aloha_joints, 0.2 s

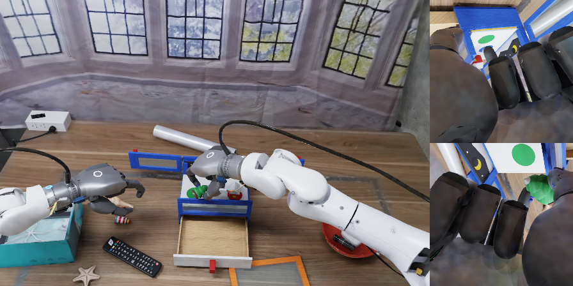R joints -7 -42 -63 -110 -40 -4 38, 563 43 174, 16 5 -99, -85 -51 -16, 22, tips -46 -145 235, -44 -177 235, -17 -140 136, 2 -141 135, 18 -144 125. L joints 39 62 24 -81 39 -49 6, 537 220 150, 23 -34 -91, 81 -44 37, 32, tips -61 144 228, -59 185 227, -28 144 137, -6 148 132, 11 151 128. Camera -40 31 918, 72 -2 -69, 0 -100 3
[0.677, 1.079, 0.423, -1.411, 0.679, -0.858, 0.103, 0.33, -0.061, 0.144, 0.228, -0.059, 0.185, 0.227, -0.028, 0.144, 0.137, -0.006, 0.148, 0.132, 0.011, 0.151, 0.128, -0.123, -0.731, -1.094, -1.914, -0.700, -0.071, 0.670, 0.24, -0.046, -0.145, 0.235, -0.044, -0.177, 0.235, -0.017, -0.140, 0.136, 0.002, -0.141, 0.135, 0.018, -0.144, 0.125]

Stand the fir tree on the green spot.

[0.677, 1.079, 0.423, -1.411, 0.679, -0.858, 0.103, 0.34, -0.061, 0.144, 0.228, -0.059, 0.184, 0.227, -0.028, 0.144, 0.137, -0.006, 0.148, 0.132, 0.011, 0.152, 0.128, -0.023, -0.675, -1.160, -1.815, -0.771, 0.046, 0.699, 0.14, -0.046, -0.145, 0.235, -0.044, -0.178, 0.235, -0.017, -0.140, 0.136, 0.002, -0.141, 0.135, 0.018, -0.144, 0.125]
